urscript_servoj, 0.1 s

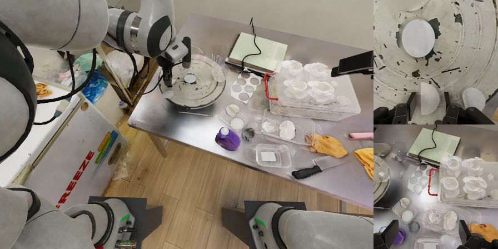R joints -6 -63 -6 -158 1 124 -9, 350 -365 398, 49 1 -87, -3 -100 -4, 89. L joints -30 15 10 -120 -3 134 69, 544 104 133, 0 0 -100, -100 -4 0, 45. Camera 74 9 701, 42 2 -91, 3 -100 -1
servoj([-0.1122, -1.1034, -0.1117, -2.7662, 0.0136, 2.1590, -0.1523]) # right
rq_move(1) # right
servoj([-0.5156, 0.2600, 0.1727, -2.0921, -0.0483, 2.3468, 1.2023]) # left
rq_move(127) # left

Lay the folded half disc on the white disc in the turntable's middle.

servoj([-0.5155, 0.2600, 0.1726, -2.0920, -0.0483, 2.3476, 1.2023]) # left
rq_move(242) # left
